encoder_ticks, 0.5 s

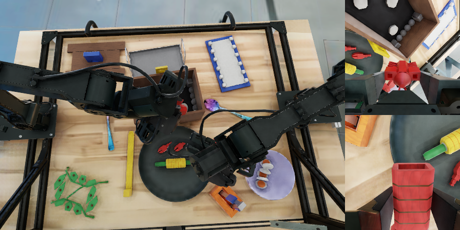R joints 26 105 83 -62 0 -38, -159 -132 112, -6 8 -99, 47 88 4, 35. L joints -3 104 91 -41 -15 38, -29 -13 200, 17 -59 -79, 70 -50 51, 58. Camera -201 -3 748, 27 -1 -96, -5 -100 0
2340,3238,2993,1348,2043,1614,35,2017,3233,3083,1577,1872,2477,58

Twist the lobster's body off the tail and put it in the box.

2395,3391,3185,1267,2184,996,0,2206,3213,2907,1642,2107,2178,17
